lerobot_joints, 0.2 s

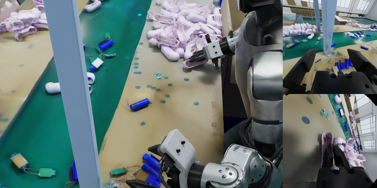R joints 32 -42 -12 4 -15 -27 3, 165 -334 30, 87 3 -49, 43 -52 74, 3. L joints -6 23 67 -37 -4 60 -82, 218 289 168, 90 -33 -27, -32 -94 9, 82. Camera 127 783 721, 15 -78 -60, -98 -19 0
{"right_j1.pos": 32.0, "right_j2.pos": -42.3, "right_j3.pos": -12.2, "right_j4.pos": 4.5, "right_j5.pos": -15.2, "right_j6.pos": -27.3, "right_j7.pos": 2.9, "right_grip.pos": 3, "left_j1.pos": -6.4, "left_j2.pos": 23.2, "left_j3.pos": 66.5, "left_j4.pos": -36.9, "left_j5.pos": -4.3, "left_j6.pos": 59.5, "left_j7.pos": -82.1, "left_grip.pos": 100}

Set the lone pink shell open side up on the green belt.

{"right_j1.pos": 32.1, "right_j2.pos": -42.3, "right_j3.pos": -12.2, "right_j4.pos": 4.5, "right_j5.pos": -15.2, "right_j6.pos": -27.3, "right_j7.pos": 2.9, "right_grip.pos": 0, "left_j1.pos": -6.4, "left_j2.pos": 23.2, "left_j3.pos": 66.5, "left_j4.pos": -36.9, "left_j5.pos": -4.3, "left_j6.pos": 59.5, "left_j7.pos": -82.1, "left_grip.pos": 100}
